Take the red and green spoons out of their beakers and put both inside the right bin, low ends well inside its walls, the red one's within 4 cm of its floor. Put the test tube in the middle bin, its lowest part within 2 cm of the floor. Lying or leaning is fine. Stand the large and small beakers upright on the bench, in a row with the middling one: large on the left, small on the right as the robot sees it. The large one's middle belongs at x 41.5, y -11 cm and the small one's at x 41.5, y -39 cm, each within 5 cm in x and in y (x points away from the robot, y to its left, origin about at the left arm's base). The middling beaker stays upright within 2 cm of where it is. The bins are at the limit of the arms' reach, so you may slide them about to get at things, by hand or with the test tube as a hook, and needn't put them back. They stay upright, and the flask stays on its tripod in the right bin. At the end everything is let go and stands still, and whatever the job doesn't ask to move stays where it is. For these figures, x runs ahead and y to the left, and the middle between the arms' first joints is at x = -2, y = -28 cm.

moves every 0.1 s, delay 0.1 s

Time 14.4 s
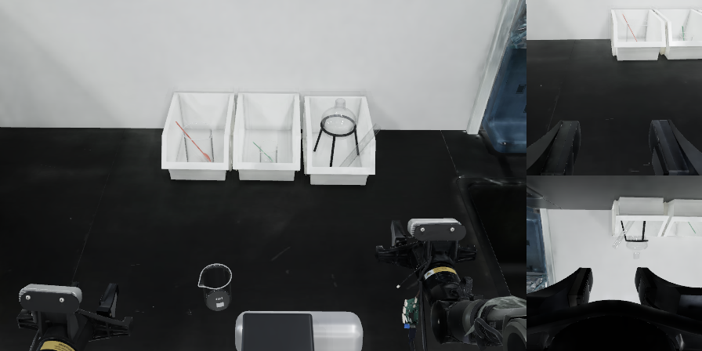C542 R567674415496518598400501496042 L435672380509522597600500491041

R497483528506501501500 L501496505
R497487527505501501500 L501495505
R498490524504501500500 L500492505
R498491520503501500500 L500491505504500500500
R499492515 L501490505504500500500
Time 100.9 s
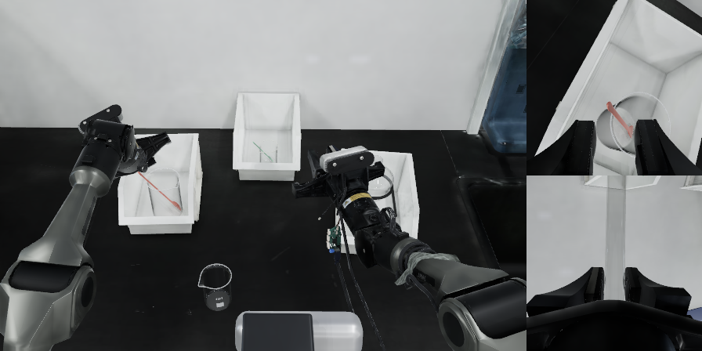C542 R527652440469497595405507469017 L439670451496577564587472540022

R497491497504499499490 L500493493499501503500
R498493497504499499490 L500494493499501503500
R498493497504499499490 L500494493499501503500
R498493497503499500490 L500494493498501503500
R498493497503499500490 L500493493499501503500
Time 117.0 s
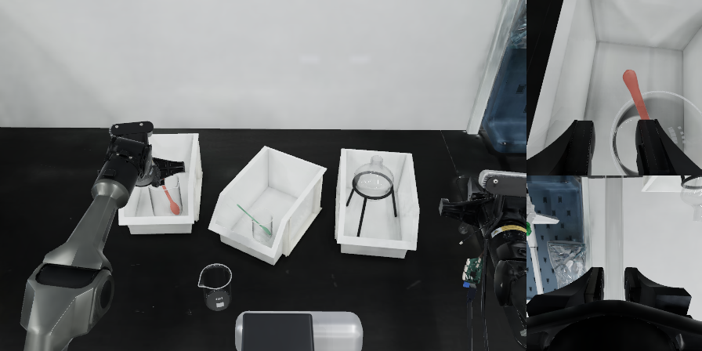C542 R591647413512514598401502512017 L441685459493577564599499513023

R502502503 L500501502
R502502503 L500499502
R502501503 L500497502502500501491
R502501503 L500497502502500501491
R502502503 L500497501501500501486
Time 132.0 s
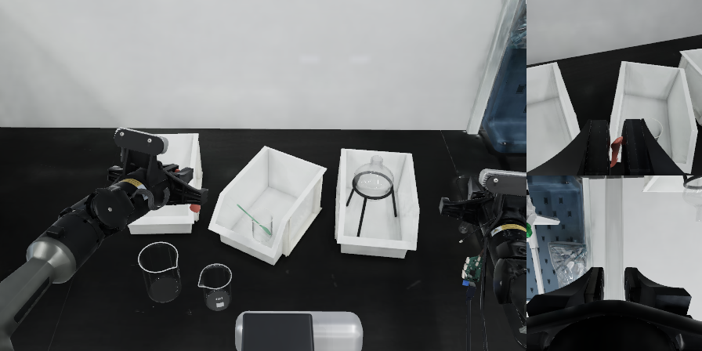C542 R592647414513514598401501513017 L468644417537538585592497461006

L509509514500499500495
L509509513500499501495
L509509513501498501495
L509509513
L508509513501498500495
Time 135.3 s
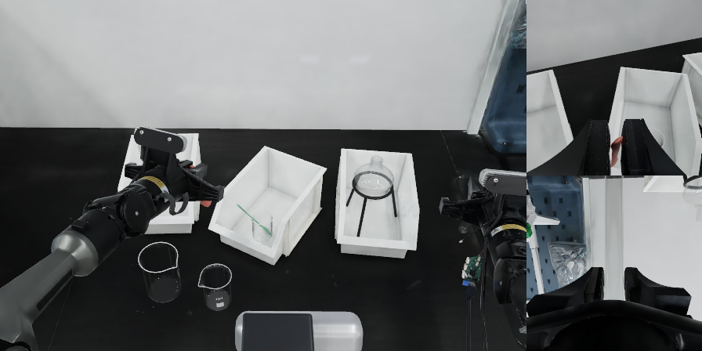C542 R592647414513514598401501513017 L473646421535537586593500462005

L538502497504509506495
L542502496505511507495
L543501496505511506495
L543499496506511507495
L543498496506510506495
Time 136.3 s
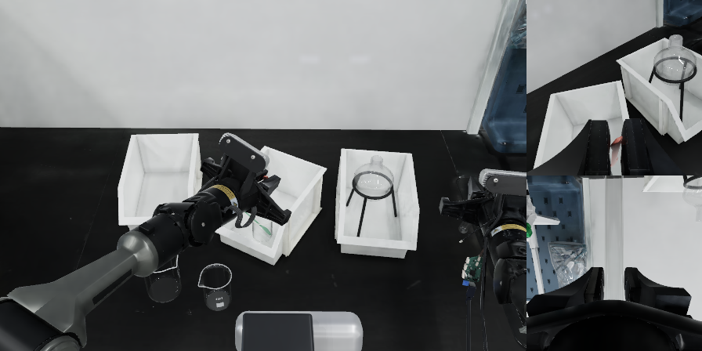C542 R592647414513514598401501513017 L505648418552534578578519440005

L529494495505507503495
L530494495505507502495
L533493495505508502495
L540492495507510503495
L529493494505508502495
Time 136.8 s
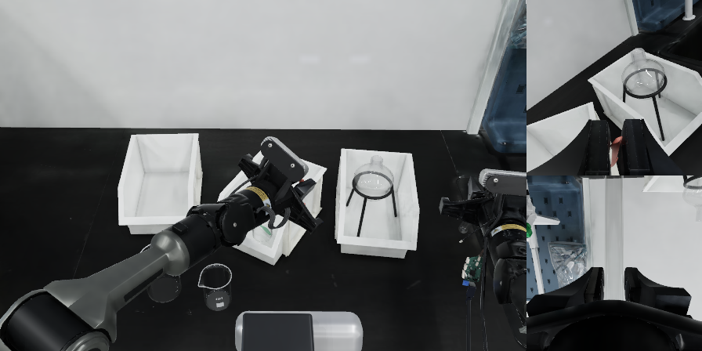C542 R592647414513514598401501513017 L520649417560531574568529433005

L530495494505508502495
L533496494505508502495
L539496495506509502495
L542500494505509502495
L542503494505509502495
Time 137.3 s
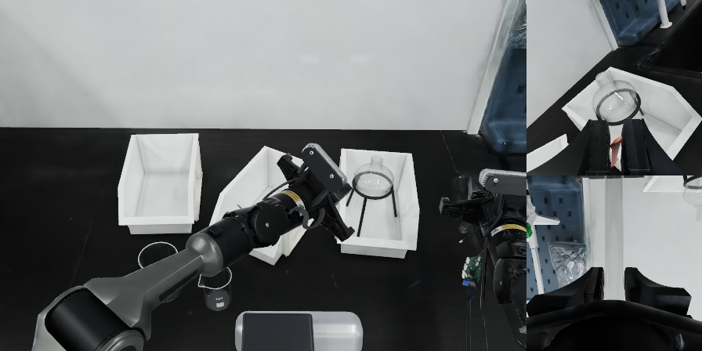C542 R592647414513514598401501513017 L535651417567528569559538428005

L537502495504507501495
L537503495504507501495
L537503496504507500495
L532499496504506500495
L527502500503505500495
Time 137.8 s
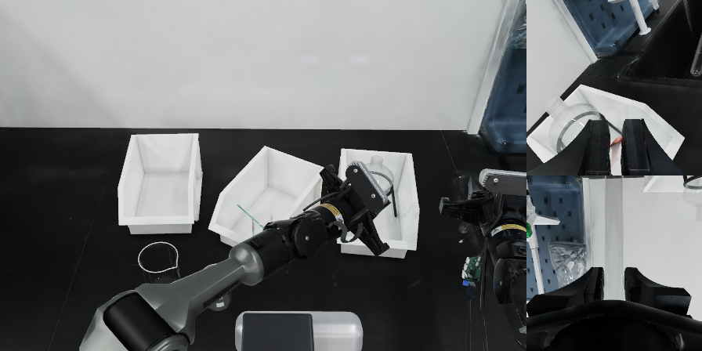C542 R592647414513514598401501513017 L552659417572526564551544426005

L522503504502505500495
L514505509502504500495
L508507511
L504505513
L502503515500501497495
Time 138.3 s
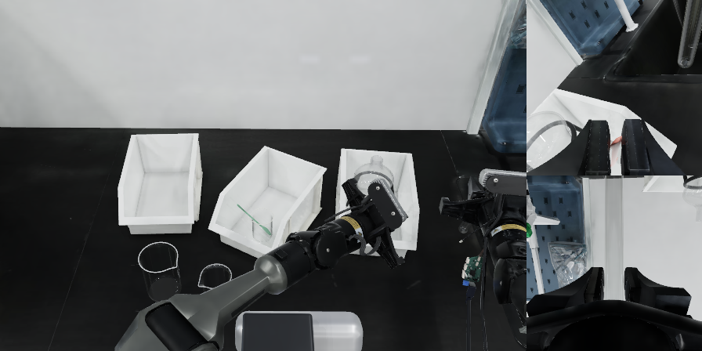C542 R592647414513514598401501513017 L561671420574527562546547425005

L499500517500501497495
L499498517500501497495
L498489509500501497525
L497481503500501497525
L497474498501501497517
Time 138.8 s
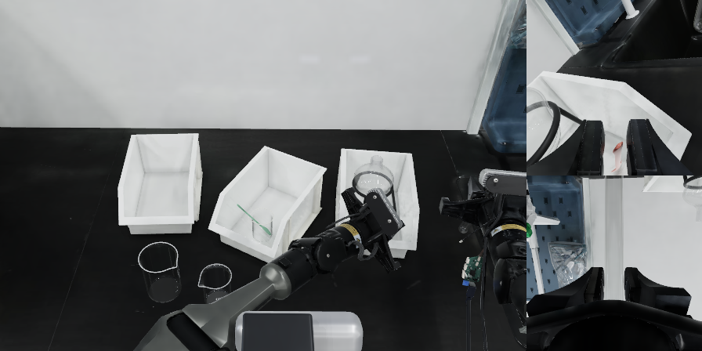C542 R592647414513514598401501513017 L562682427574527562546547424020

L498470497501501497500
L498470497501501497500
L497469497501501497500
L497470497501501497500
L493460493498500496500
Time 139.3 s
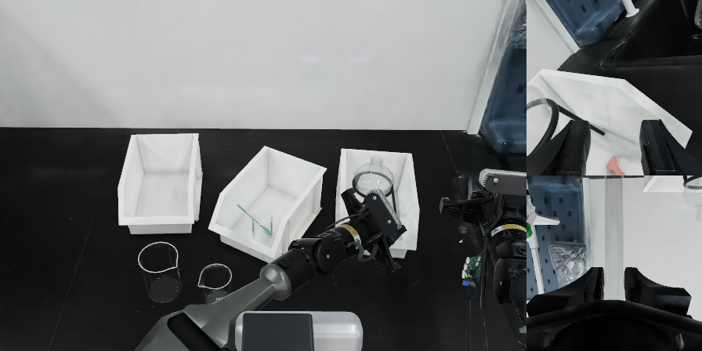C542 R592647414513514598401501513017 L562682427574527562546547424029

L489449489496498496500
L476443488491494495500
L465440488488491494500
L456452492487489494500
L450466499487488494500
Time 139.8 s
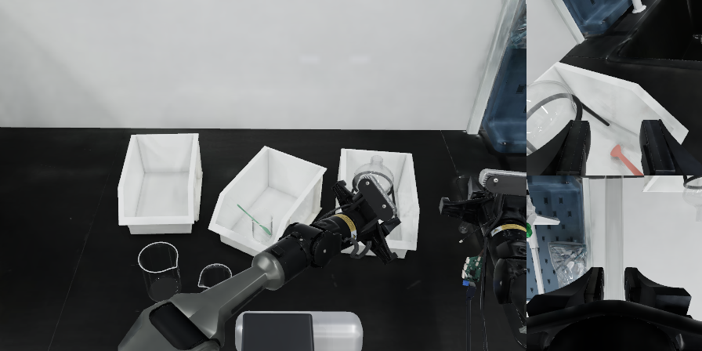C542 R592647414513514598401501513017 L556673424569533564552537423029

L450477503488489494500
L449483504489489495500
L449483504489488495500
L453481502490489494500
L452482502490488494493
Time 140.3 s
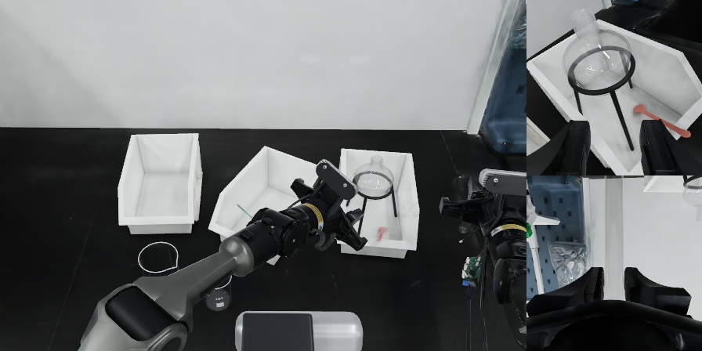C542 R592647414513514598401501513017 L538672426560543568566521428029

L451484502489488494493
L456486502490489495500
L454488502490488495500
L453490502489487494500
L460491500490489495500
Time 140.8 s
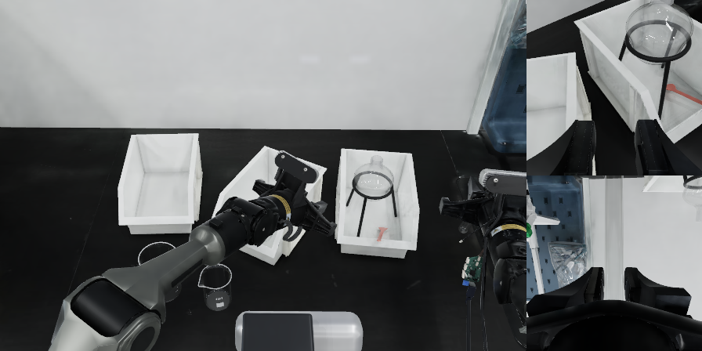C542 R592647414513514598401501513017 L522672429551550570578506438022

L459493501490487495500
L456495501489486495500
L464494500491488496500
L460496501490487495500
L460496500490487495500
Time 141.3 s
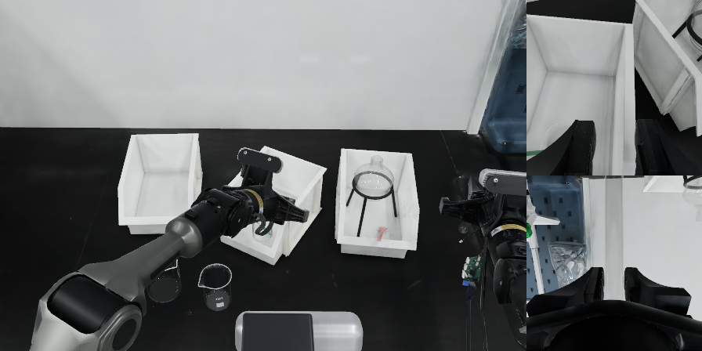C542 R592647414513514598401501513017 L508674431542557570588493453022

L465496499492489496500
L467496499493490496500
L470495498494491497500
L473495497494492497500
L476494496494492498500
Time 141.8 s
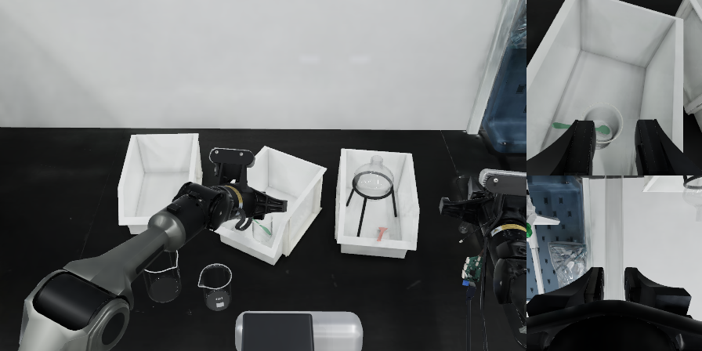C542 R592647414513514598401501513017 L497676433535562570593483468022

L480494496495494499500
L482494495496495499500
L483492496497496499500
L483491496498496499500
L483492496497495499500
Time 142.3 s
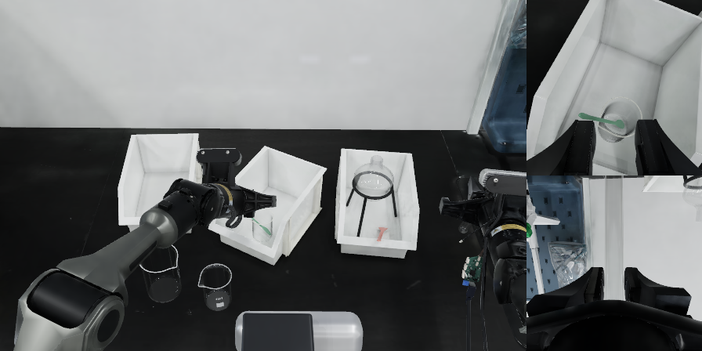C542 R592647414513514598401501513017 L492677434532565569595480476022

L484493495497495499500
L486493495497497499500
L489492495
L491492494
L493491493
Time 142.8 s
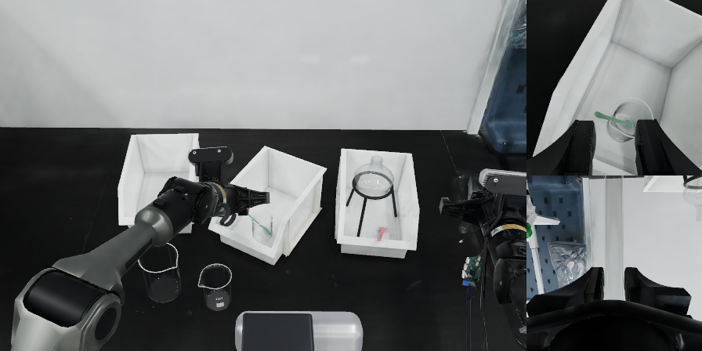C542 R592647414513514598401501513017 L489677434530566569595477481022

L494491493
L494492493
L494492493
L494492493
L493492493
L494492493
L494493495
L495495496
L495496496
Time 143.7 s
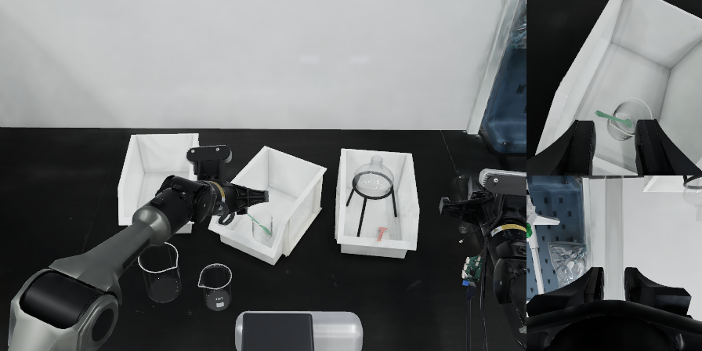C542 R592647414513514598401501513017 L489676434530566569595477481022

L495496496
L495496497
L495496497
L496496496
L496496496
L496496496
L496496497
L496496496
L496497497
L496497498
L496498498
L497498498
L497498497
L497498497
L497498498
L497498498
L497498498
L498498498
L497498498
L497497498496492492500
L498498498493485483500
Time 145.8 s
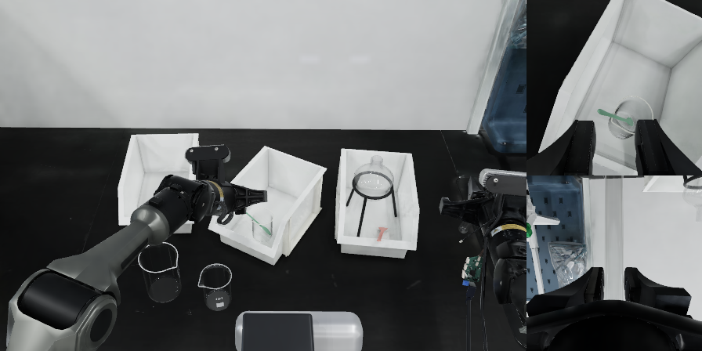C542 R592647414513514598401501513017 L488675433530566569595477481022

L498498498490478476500
L498497498489477473500
L498500500491480481500
L498504502494485489500
L498507504496487495500
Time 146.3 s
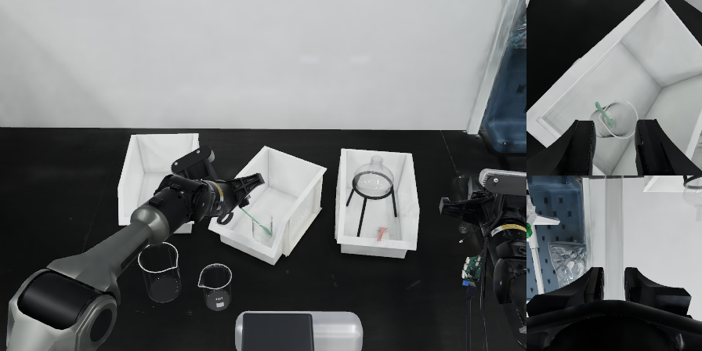C542 R592647414513514598401501513017 L488675433529567569586450512022

L499510506496488498500
L501512505496488498500
L500513505496488498500
L499512505496488498500
L498512505496488499500
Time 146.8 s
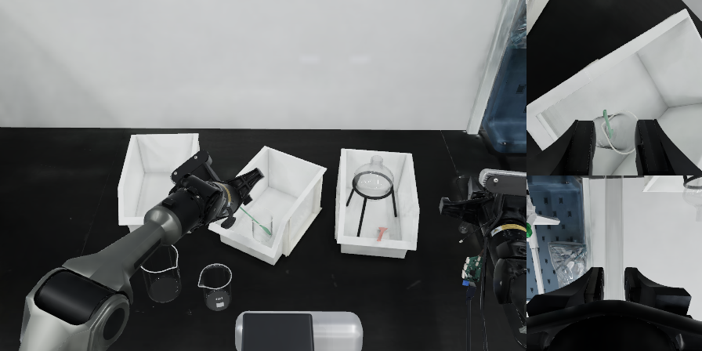C542 R592647414513514598401501513017 L488679436520568570579446530022

L498511505496488499500
L497511505496488500500
L497512507497490501500
L497513509498493502500
L497513511499496502500
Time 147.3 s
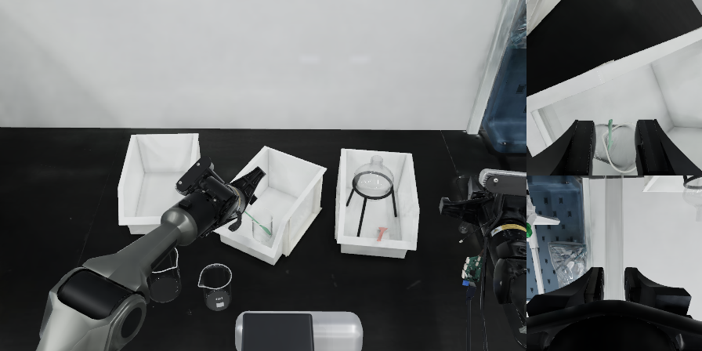C542 R592647414513514598401501513017 L489684439512570570570444544022

L497512511499498503500
L496507507499499504500
L494502503500499504500
L494498500500499504500
L494497499500499503500
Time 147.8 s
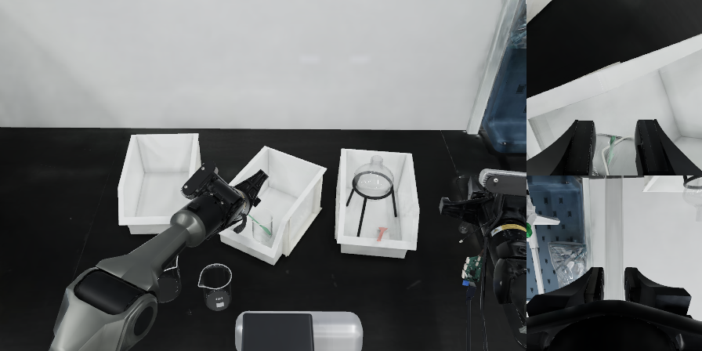C542 R592647414513514598401501513017 L490689442511571569569444546022

L493497499500499503492
L493497499500500504492
L493497499500500504488
L494497499500500504490
L494497499500500503493
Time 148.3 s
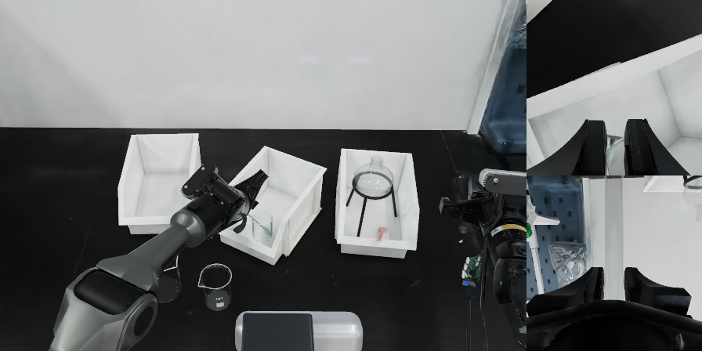C542 R592647414513514598401501513017 L490689442511571569569444546009

L494496499500500503500
L494497499500500504500
L495497499500500504500
L495497499500500503500
L495492499501502505500
L496488499503505507500
L497484499504508509500
